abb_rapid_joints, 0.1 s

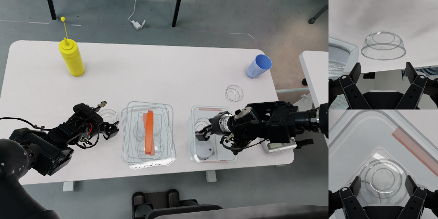R joints 83 -10 -34 81 126 -20 21, 355 -114 54, 20 16 -97, 62 -78 0, 79. L joints -58 33 35 -64 86 22 -9, 408 255 56, 54 -46 -70, 65 76 -1, 87. Camera 138 200 851, 34 -18 -92, -7 -98 17
T_ROB_R: MoveAbsJ [83.2,-9.7,-34.3,80.9,126.0,-19.5,21.0], vmax, fine, tool0;
T_ROB_R: g_MoveTo 78.8;
T_ROB_L: MoveAbsJ [-58.4,33.3,35.4,-64.2,85.8,22.3,-8.9], vmax, fine, tool0;
T_ROB_L: g_MoveTo 86.8;

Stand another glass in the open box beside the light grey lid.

T_ROB_R: MoveAbsJ [82.5,-9.3,-34.4,80.2,125.6,-19.3,20.9], vmax, fine, tool0;
T_ROB_R: g_MoveTo 87.4;
T_ROB_L: g_MoveTo 87.4;
